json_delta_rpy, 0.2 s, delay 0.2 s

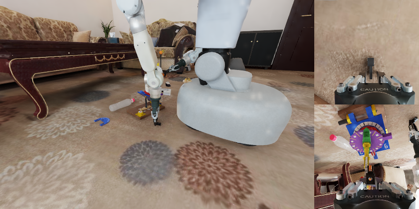R 371 -118 281, 44 82 -36, -85 51 14, 19. L 262 218 13, 0 -1 -100, -37 93 -1, 24. Camera -126 840 474, 47 -78 -41, -86 -52 0

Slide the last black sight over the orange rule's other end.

{"right": {"grip": 0.00}, "left": {"position": {"x": 0.2, "y": 0.3, "z": 0.3}, "grip": 0.20}}
